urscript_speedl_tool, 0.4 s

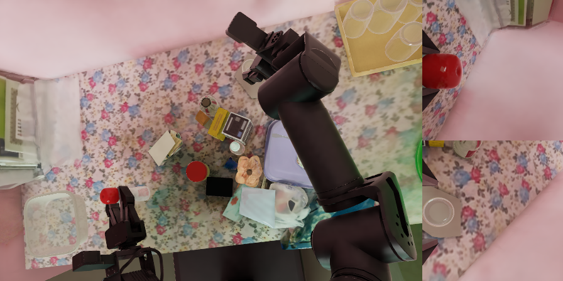R -56 752 281, -42 87 27, 53 0 85, 63. L -392 700 -46, -36 24 90, 84 -34 43, 37. Camera 870, -22 97 12, 98 22 0

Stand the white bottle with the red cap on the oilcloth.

speedl(in_tool([0.000, 0.000, 0.000, 0.00, 0.00, 0.00]), a=5) # right
rq_move(106) # right
speedl(in_tool([-0.085, 0.027, 0.018, -0.46, 0.13, 0.56]), a=5) # left
rq_move(203) # left
